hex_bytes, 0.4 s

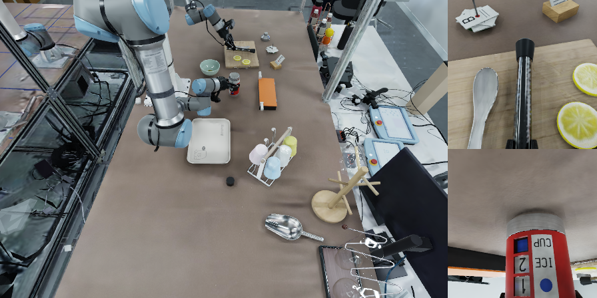R 70 916 1149, 66 43 62, -69 0 73, 68. L 79 950 1594, 58 80 -13, -22 0 -98, 21. Camera 1000, 0 81 58, 100 0 0

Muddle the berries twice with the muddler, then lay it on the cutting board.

800800800800800800AD47E780082380680180497C
